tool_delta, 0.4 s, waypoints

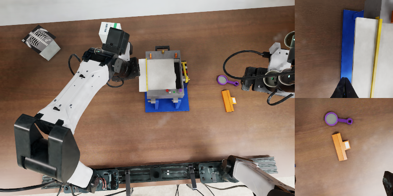R 343 550 230, 7 94 34, 98 0 -19, 93. L -60 650 317, 30 91 29, 94 -33 6, 0. Camera 791, -1 95 31, 100 1 0

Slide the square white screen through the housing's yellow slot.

R500500500500500500499 L496491516513499506500
